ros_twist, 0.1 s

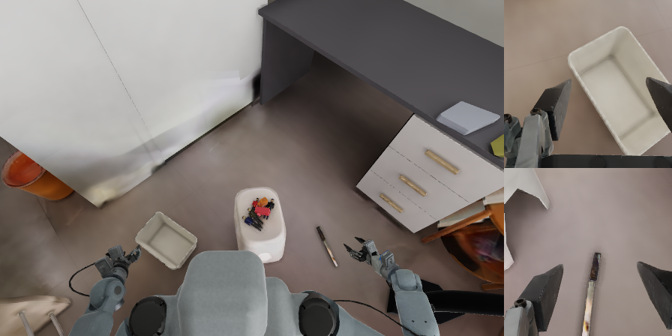R 300 -520 279, 68 36 -64, 47 -88 1, 66. L 259 464 364, 64 15 -75, 40 -90 16, 66. Camera -6 -44 1542, 49 -1 -87, -1 -100 1

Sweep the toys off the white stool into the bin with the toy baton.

right_twist: {linear: {x: 0.013, y: 0.012, z: -0.126}, angular: {x: -0.14, y: 0.31, z: -0.20}}
right_gripper: {position: 0.060}
left_twist: {linear: {x: 0.003, y: -0.047, z: -0.098}, angular: {x: -0.12, y: 0.14, z: 0.45}}
left_gripper: {position: 0.060}
